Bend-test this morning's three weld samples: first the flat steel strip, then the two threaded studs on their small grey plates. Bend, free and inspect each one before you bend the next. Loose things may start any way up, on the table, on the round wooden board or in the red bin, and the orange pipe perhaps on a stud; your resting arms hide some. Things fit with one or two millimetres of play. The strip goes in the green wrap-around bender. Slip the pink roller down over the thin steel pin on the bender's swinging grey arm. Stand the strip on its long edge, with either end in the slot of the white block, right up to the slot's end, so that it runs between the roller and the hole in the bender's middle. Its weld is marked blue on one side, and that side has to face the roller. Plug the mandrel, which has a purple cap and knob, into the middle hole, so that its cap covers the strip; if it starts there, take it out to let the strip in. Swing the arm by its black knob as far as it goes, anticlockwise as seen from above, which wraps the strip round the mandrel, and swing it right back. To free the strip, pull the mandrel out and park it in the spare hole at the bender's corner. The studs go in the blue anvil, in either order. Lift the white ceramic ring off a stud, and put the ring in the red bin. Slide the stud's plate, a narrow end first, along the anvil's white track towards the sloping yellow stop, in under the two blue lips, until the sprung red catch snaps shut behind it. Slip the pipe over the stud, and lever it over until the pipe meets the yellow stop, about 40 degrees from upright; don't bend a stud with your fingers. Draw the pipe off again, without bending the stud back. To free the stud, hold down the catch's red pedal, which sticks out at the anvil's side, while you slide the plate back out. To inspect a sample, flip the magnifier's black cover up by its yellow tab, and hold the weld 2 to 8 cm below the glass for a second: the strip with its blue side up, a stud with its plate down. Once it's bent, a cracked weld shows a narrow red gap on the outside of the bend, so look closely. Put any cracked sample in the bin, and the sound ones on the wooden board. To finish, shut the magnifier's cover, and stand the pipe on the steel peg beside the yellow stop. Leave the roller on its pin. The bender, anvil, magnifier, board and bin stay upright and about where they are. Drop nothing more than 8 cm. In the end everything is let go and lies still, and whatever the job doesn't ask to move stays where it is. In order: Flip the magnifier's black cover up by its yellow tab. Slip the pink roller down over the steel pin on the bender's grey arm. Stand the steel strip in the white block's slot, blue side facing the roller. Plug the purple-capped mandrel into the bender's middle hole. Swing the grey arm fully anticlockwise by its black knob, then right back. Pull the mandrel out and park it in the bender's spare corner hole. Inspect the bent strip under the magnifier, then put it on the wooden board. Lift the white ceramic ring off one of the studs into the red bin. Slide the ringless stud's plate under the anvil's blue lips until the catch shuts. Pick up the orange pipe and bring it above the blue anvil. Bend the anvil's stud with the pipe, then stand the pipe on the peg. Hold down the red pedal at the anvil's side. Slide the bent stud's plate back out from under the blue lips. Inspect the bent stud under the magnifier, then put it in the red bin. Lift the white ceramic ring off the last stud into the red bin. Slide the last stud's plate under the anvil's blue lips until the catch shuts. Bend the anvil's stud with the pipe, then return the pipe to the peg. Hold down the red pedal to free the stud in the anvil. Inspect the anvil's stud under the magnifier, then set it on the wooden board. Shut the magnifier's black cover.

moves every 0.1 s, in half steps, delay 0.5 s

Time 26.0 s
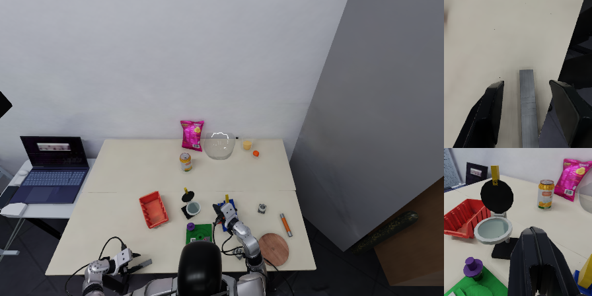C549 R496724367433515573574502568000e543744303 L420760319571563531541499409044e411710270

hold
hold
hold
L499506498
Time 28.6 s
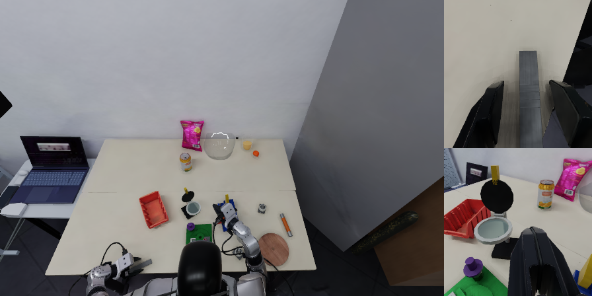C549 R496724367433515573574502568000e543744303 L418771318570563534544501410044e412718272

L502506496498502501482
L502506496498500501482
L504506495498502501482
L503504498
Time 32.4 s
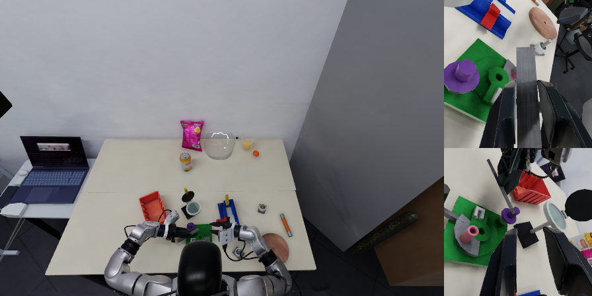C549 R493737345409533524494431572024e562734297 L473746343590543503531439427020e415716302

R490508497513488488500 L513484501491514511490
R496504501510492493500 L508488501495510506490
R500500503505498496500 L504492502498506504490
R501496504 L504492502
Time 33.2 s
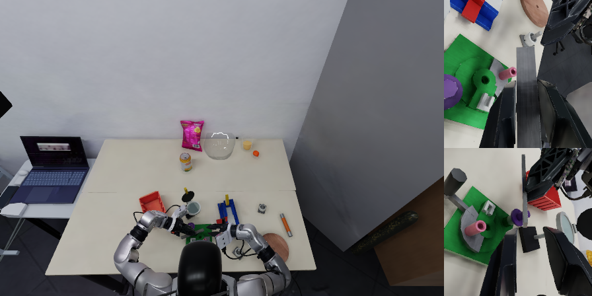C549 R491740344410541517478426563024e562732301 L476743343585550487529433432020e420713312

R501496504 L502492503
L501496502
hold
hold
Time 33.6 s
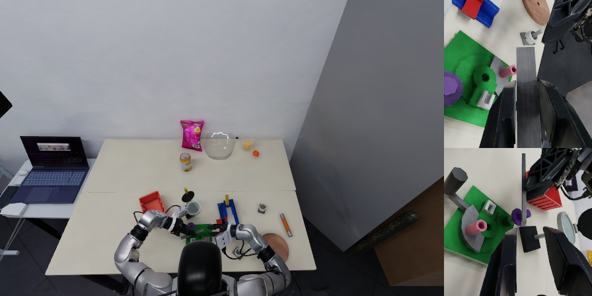C549 R491740344410541517478426563024e562732301 L477743343585551486529433431020e420713312

hold
R488508504501500502500
R479516505502500503500
R476520505
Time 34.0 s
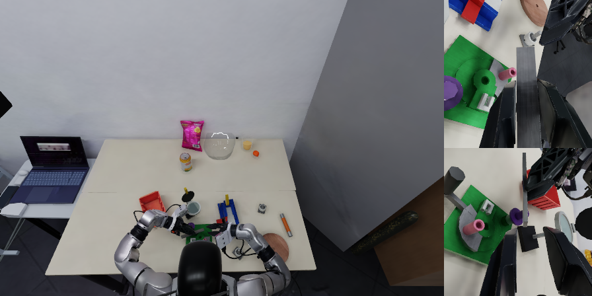C549 R491739344410541518478425563024e561733301 L477742343585551487528434430020e420713312

R480518503501500502500
R481514501
R482512503
R484510502
R484510502
R484510502
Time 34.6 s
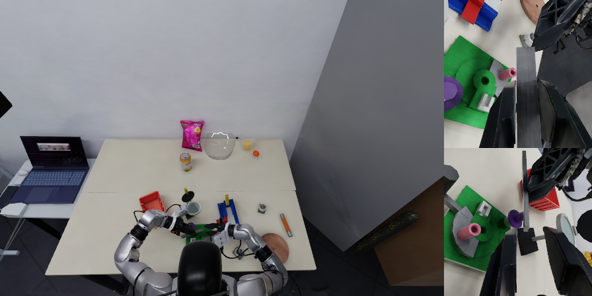C549 R487742345410539519480424562024e559734302 L477742343585551487528434430020e420713312

R487508502
R493506500500498500475
R497504500500498500475
R498502497500498500489
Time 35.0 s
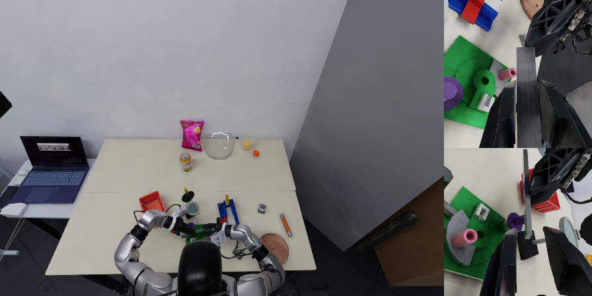C549 R484743346410538519480423561024e557736303 L477742343585551487528434430020e420713312

R498500497
R498500497
R498500497
hold
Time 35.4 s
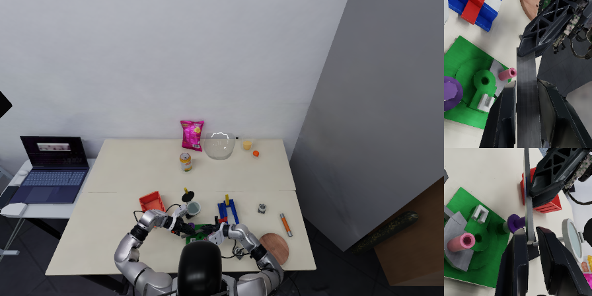C549 R483744346410539519480424561008e556736304 L477742343585551487528435430020e420713312

hold
L502498499499500498515
L502498499499500498515
L502500499499500498512
hold
L478488504
L456476507
R508508501486506498496 L444476511508498507500
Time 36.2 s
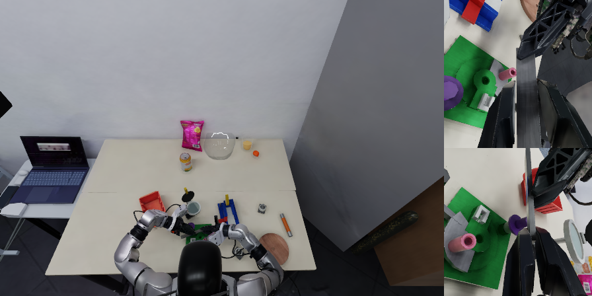C549 R483744346410539518480424561004e556736304 L477742343585550487528434430027e420713312

R517516500470510497496 L447482512511496512500
R523520498460514497496 L461494511521496519500
R526522496456514495496 L472504513529494526500
R526522496458514493496 L479514515534492530500
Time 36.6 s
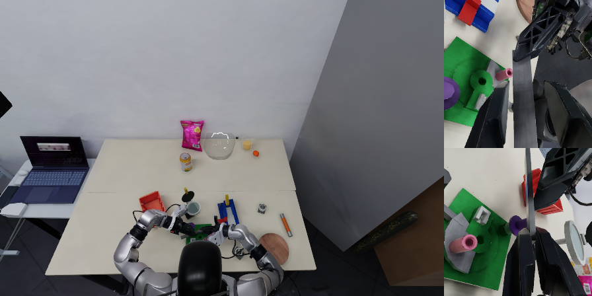C549 R483744346409539518479424561004e556736304 L474739343586548486526433430033e419711311

R526522496457514492496 L483518517536492528500
R526522496457512492496 L490524520534492527500
R525522494456512490496 L492526523534492527500
R524522495459512491496 L495530524534492527500
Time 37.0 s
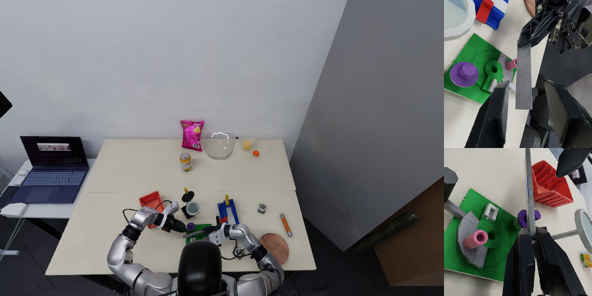C549 R486747345412545516482437576004e557736303 L467737345582557494534444424033e416707308

R523526498457514489496 L495532524536492526500
R516516498472510493496 L497522517525494517500
R514518499474510492496 L500518517522494516500
R512520496476508491496 L500520517522494516500
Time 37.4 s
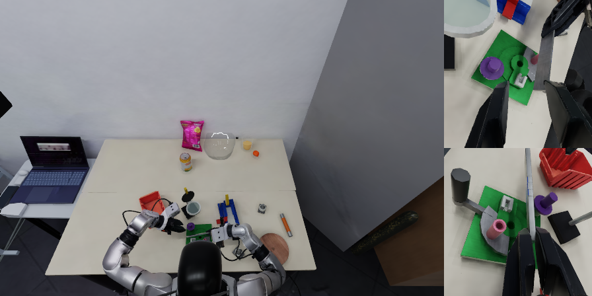C549 R490751344415553510485459590004e558735303 L465741348571570511545467417033e415707305

R510520497474506492496 L501524514520494517500
R508516497481504494496 L497516512515496514500
R508516497484504495496 L496508508509498509500
R505516496484504495496 L491508504504498505500
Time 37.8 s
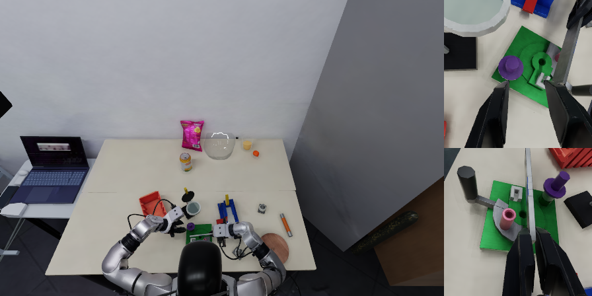C549 R493754344419558505490477597004e558734305 L465745351562575525551487415033e414708304

R505518496482506496496 L492508503
R504518495481506494496 L494506505
R504516495482506496496 L492504506
R502510499488502497496 L494504502
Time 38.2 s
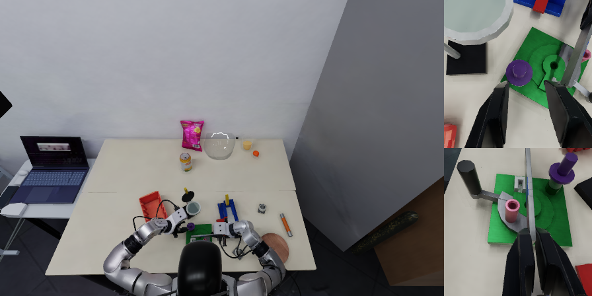C549 R494756344421562501492488599004e558733306 L466747352557576532552496415033e414710304

R502506499494502499496 L496502501
hold
hold
hold
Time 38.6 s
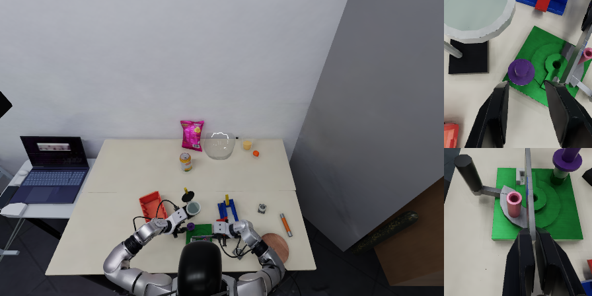C549 R495759343423564498495497600004e557733307 L466748353556576533553498415033e414710304

hold
R505504496
R508508494502500499496
R508506497
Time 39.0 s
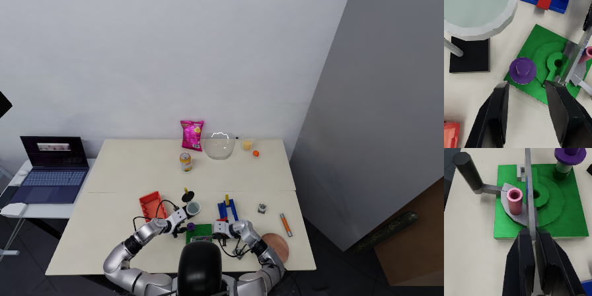C549 R495760343424565496496501600004e557733307 L465748353556576533553498415033e414710304

R506508501
R504512502
R504514502
R501514502
R496514501
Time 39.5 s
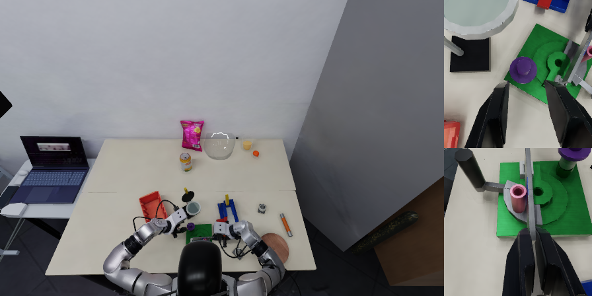C549 R496761342424565496496501600004e557733306 L465748353555576533553498415033e414710304

R493512500
R490508500
R494504499
hold
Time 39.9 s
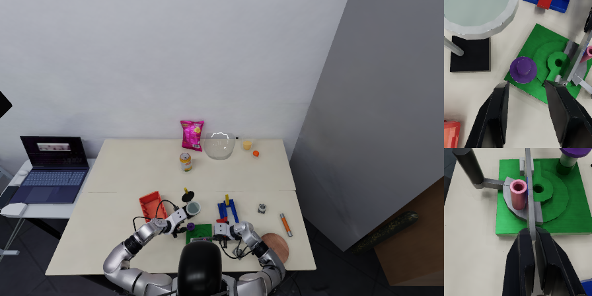C549 R496762342424565496496501600004e557734306 L465748353555576533553498415033e414710304

hold
hold
R498504501
R498508501
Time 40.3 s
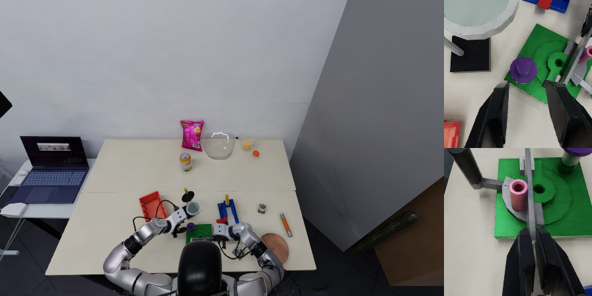C549 R495763342424565497496501600004e557734306 L465748353555576533553498415033e414710304

R496506501
R493504500
R494502499
R494500499
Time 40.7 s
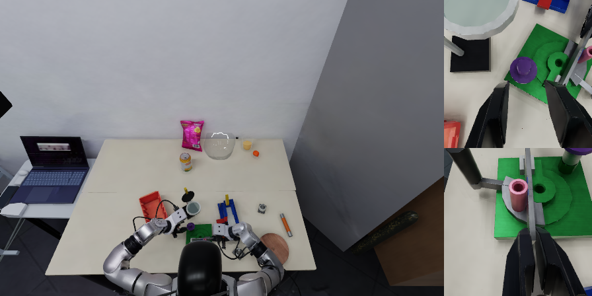C549 R495764342424565497496501600004e556734306 L465748353555576533553498415033e414710304

R500500500
hold
hold
hold
